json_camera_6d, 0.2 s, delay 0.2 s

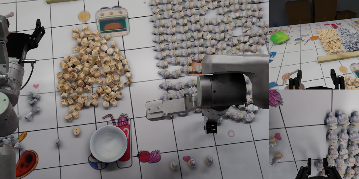R 185 78 856, 10 31 95, -4 -95 31, 29. L -274 -157 816, -2 -82 58, 100 1 4, 70. Camera 874, 0 -31 -95
{"right": {"position": [0.185, 0.078, 0.856], "rotation": [-0.994, 0.069, 0.079, -0.041, -0.949, 0.311], "gripper": 0.029}, "left": {"position": [-0.274, -0.157, 0.816], "rotation": [0.033, -0.576, -0.817, 0.999, 0.007, 0.036], "gripper": 0.070}}

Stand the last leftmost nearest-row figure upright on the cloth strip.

{"right": {"position": [0.184, 0.085, 0.870], "rotation": [-0.993, 0.081, 0.085, -0.051, -0.949, 0.310], "gripper": 0.028}, "left": {"position": [-0.274, -0.157, 0.816], "rotation": [0.033, -0.576, -0.817, 0.999, 0.007, 0.036], "gripper": 0.070}}
